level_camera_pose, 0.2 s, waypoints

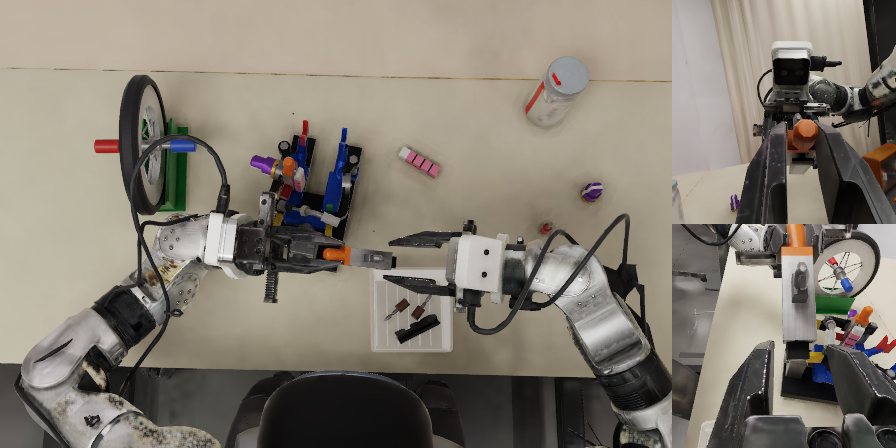R 64 745 150, -93 32 15, 10 -16 98, 29. L -5 709 150, 91 -38 -14, -9 16 -98, 12. Camera 938, 0 97 25, 100 0 0
R516686288407532515510484598029 L499677287591462486491516402012

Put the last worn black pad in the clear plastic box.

R516687287407533514509484598000 L499677287591461486491515402000
